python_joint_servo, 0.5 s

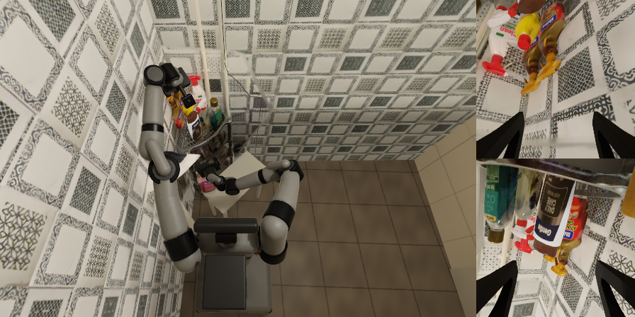R joints -72 15 -106 -105 -117 19 -70, 431 138 142, 92 34 -18, -38 90 -22, 69. L joints -115 19 -76 -23 -7 -54 -83, 552 228 490, 40 30 -86, -63 78 -2, 59. Camera -158 -35 1229, 47 0 -88, 0 -100 0
right.servo_j([-1.255, 0.265, -1.849, -1.835, -2.037, 0.326, -1.227])
right.gripper.move(0.069)
left.servo_j([-2.003, 0.336, -1.326, -0.403, -0.118, -0.946, -1.448])
left.gripper.move(0.059)

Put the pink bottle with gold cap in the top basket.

right.servo_j([-1.056, 0.144, -1.984, -1.885, -2.172, 0.507, -1.636])
right.gripper.move(0.070)
left.gripper.move(0.060)
